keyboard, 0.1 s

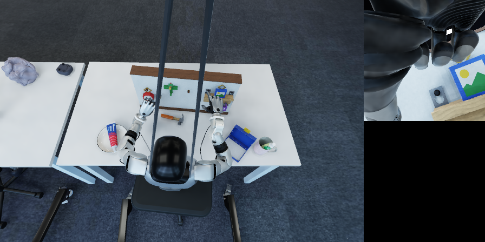R 138 793 561, -70 41 58, 20 -67 72, 57, tips -36 60 134, -34 132 130, -32 75 77, -47 78 73, -57 81 60. L -129 864 615, 49 19 85, 45 -89 -6, 76, tips 6 54 136, 2 147 128, 14 81 76, 29 84 75, 42 84 66. Camera 1057, 2 88 48, 100 -2 0

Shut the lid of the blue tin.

R> d13 f3 s6 k2 e1 z3 L> a2 f3 j3 z4
